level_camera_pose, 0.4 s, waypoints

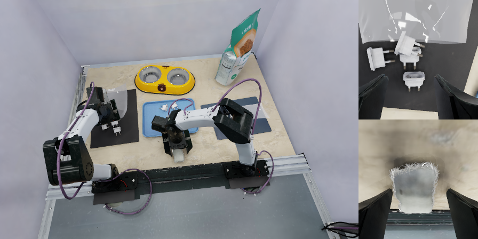R -17 874 306, 2 100 -1, 98 -2 20, 76. L -357 811 456, -13 86 50, 95 -3 30, 61. Camera 889, -2 87 49, 100 2 0
R496719326502600499598498520076 L411703364487586550595497530061

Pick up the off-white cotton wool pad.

R494722326505600498598496520076
